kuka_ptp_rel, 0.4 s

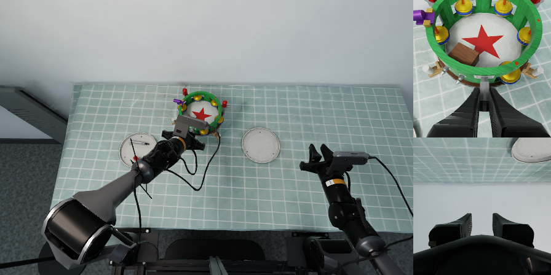R joints 1 58 -12 7 -19 -6, 293 -295 171, 92 0 -39, 0 100 0, 29. L joints -32 91 -47 27 12 -38, 357 115 116, 61 -21 -76, -33 -95 0, 10. Camera 36 50 851, 39 1 -92, 2 -100 0

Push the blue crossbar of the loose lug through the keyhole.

R: GRIP(30.0)
L: PTP_REL {A1 0.13, A2 0.51, A3 -0.63, A4 -0.63, A5 0.05, A6 0.73}
L: GRIP(0.0)
